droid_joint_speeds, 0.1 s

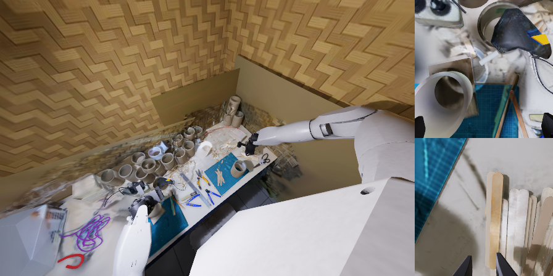R joints -37 -71 90 81 -56 -35 19, 352 -512 67, -4 9 -99, 54 -84 -10, 18. L joints -9 33 -21 -116 78 54 -59, 442 213 229, 42 0 -91, 0 -100 0, 89. Torso joints -132. Base. Head -35 55. Camera 184 14 944, 46 -33 -82, -58 -81 0

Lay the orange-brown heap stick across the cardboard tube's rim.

[0.01, 0.11, 0.01, -0.20, 0.02, 0.01, 0.03, 0.79, 0.00, 0.00, 0.00, 0.00, 0.00, 0.00, 0.00, 0.01, 0.000, 0.000, 0.000, 0.00, 0.00, 0.00]
